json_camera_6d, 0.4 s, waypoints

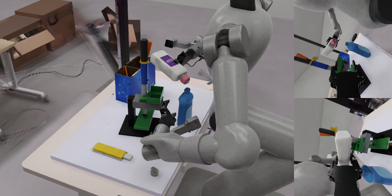R 124 -143 1433, -60 46 -66, -22 70 68, 48. L 94 46 1334, 25 -54 80, 43 81 41, 59. Camera 935, 0 -84 -54
{"right": {"position": [0.124, -0.143, 1.433], "rotation": [-0.771, -0.554, 0.315, -0.220, 0.695, 0.685], "gripper": 0.048}, "left": {"position": [0.094, 0.046, 1.334], "rotation": [0.866, -0.243, -0.438, 0.431, 0.806, 0.406], "gripper": 0.059}}

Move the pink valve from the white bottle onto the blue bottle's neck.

{"right": {"position": [0.107, -0.143, 1.433], "rotation": [-0.764, -0.400, 0.507, 0.006, 0.781, 0.624], "gripper": 0.003}, "left": {"position": [0.108, -0.052, 1.328], "rotation": [0.832, 0.310, -0.460, 0.049, 0.785, 0.618], "gripper": 0.060}}
